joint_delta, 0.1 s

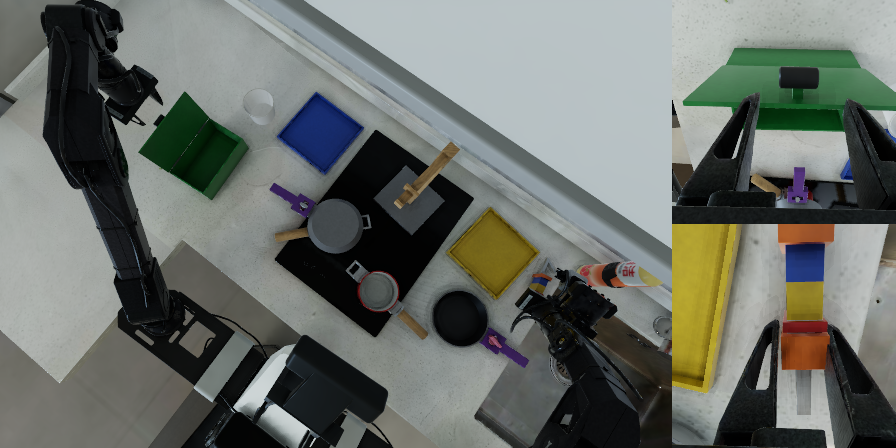R joints -4 118 -76 5 4 -4, 472 -351 35, 41 1 -91, 5 -100 2, 24. L joints 45 118 -124 82 -12 -49, 309 566 191, 0 1 -100, 100 4 0, 48. Camera 235 47 900, 14 9 -99, 56 -83 0

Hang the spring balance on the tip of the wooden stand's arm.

R502496498504500502476 L500500500500500500501
